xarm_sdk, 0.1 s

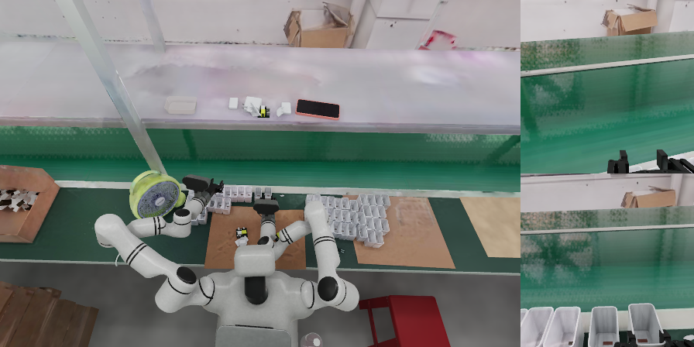R 449 -34 48, 88 0 -47, 0 -100 0, 30. L 471 197 132, 82 -17 -55, -21 -98 0, 39. Camera -159 -4 1146, 56 1 -83, 3 -100 1
right.set_servo_cartesian([449.2, -34.2, 48.4, -180.0, -61.7, 0.1])
right.set_gripper_position(414)
left.set_servo_cartesian([470.7, 196.8, 131.7, 180.0, -56.5, -11.9])
left.set_gripper_position(534)

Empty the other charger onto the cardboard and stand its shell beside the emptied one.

right.set_servo_cartesian([449.2, -34.2, 46.6, -180.0, -61.6, 0.1])
right.set_gripper_position(0)
left.set_servo_cartesian([470.6, 196.9, 131.6, 180.0, -56.5, -11.9])
left.set_gripper_position(531)
